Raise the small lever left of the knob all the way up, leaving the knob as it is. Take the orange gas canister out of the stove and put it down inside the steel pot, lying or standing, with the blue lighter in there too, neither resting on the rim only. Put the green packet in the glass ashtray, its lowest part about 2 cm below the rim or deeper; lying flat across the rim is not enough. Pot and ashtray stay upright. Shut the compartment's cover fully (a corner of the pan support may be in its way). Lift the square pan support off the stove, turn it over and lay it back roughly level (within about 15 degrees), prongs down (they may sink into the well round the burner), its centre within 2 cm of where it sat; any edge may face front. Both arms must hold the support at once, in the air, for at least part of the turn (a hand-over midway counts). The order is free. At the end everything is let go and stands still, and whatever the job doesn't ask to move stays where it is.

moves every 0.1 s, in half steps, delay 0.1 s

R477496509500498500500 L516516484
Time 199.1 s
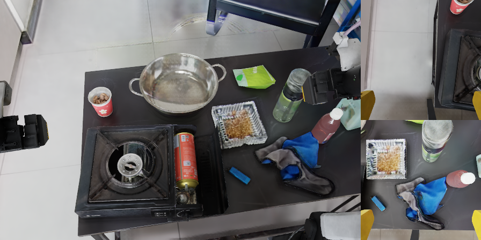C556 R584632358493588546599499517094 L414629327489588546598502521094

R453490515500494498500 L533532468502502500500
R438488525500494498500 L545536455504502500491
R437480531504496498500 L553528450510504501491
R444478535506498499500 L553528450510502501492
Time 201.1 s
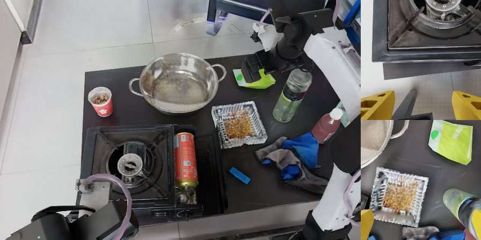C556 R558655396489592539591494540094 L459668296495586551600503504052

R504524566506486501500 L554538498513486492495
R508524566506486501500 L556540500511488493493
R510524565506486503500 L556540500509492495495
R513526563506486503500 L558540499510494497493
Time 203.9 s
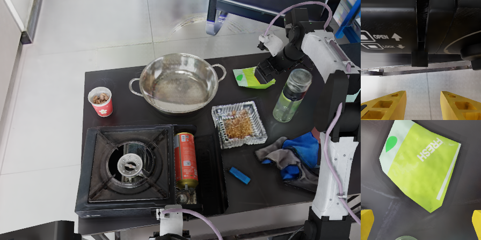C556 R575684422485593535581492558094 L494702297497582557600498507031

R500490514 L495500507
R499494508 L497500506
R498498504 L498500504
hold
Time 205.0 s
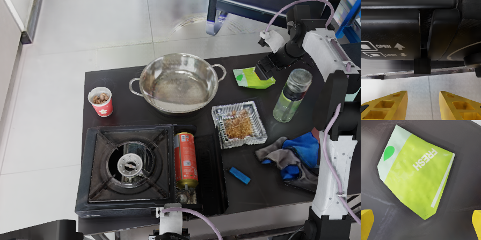C556 R576684426484592536579490561094 L493702299496581559600501507027

R511574507481470460500 L502488518
R507570505484474466500 L506488515
R500564502487478471500 L506490515
R500558496490486479500 L506490513499504494500
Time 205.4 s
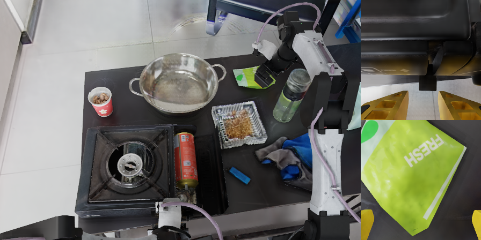C556 R578695427493596526570486570094 L492702302495580559600502507027

R499558494488492485500 L505490511497504494500
R499540492491496491500 L505490505
R497524492493496493500 L508488501497502494500
R495508493497498494495 L510488497497502494495
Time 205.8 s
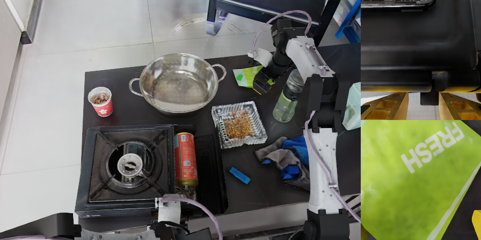C556 R578703427496598521566486574094 L492702304494580559600502506027

R495500493497498494495 L510488497497502492495
R495500493497498494494 L510488497497502492494
R495500493497498494494 L509488495497500494494
R495500493497498494494 L506490497499500494494
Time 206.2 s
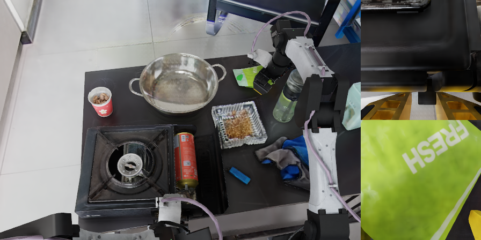C556 R578704427497598521566486574087 L492702304496581559600501505020

R495500495498498496494 L506492499500500496494
R498500496500500498494 L504494500500500498494
R500498498500500500494 L502496500500500500494
R502500498500500500494 L502498500502500500495
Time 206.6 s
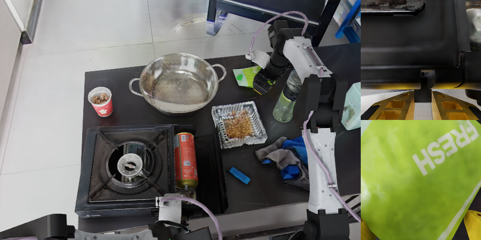C556 R578704427499598520565486575077 L493701303498581558600499505014

R502498500500500500494 L502498500502500500495
R502500498500500500494 L502498500500500500507
R500498500500500500494
R500500498500500500494
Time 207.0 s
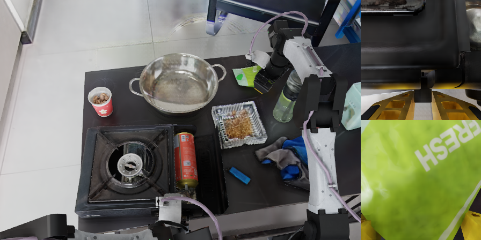C556 R578704426499598520565485575068 L493701303498581558600499505014

R500498500500500500494
R500498498500500500494
R500496500500500500494
R500498500500500500494
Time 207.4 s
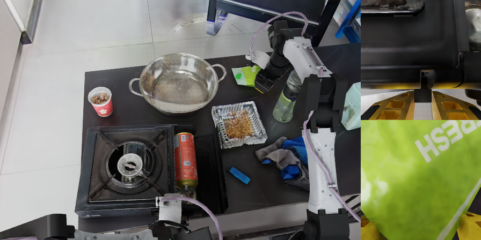C556 R578704426499598520565486575059 L493701303498581558600499505014

R500496500500500502494
R500496500500500500494
R500496500500500500494
R500496500500500500494
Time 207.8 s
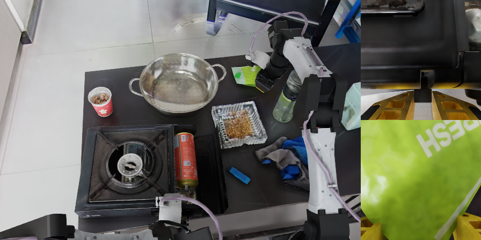C556 R578704426499598520565486575051 L493701303498581558600499505014

R500496502502500502494
R500496502502500502494
R500496500500500500494
R500498500500500500495
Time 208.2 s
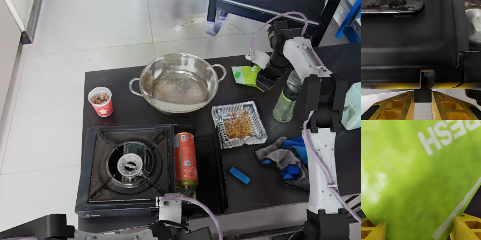C556 R578704426499598520565486575046 L493701303498581558600499505014

R500496502502500502495
R500472502506500501507
R500452500508500501500
R500438502510500501500
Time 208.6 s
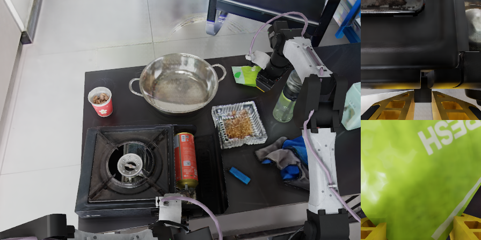C556 R578704426499598520565486575046 L493701303498581558600499505014

R500442504510500501500
R500446502510500501500
R500452502510500501500
R500456500508500501500
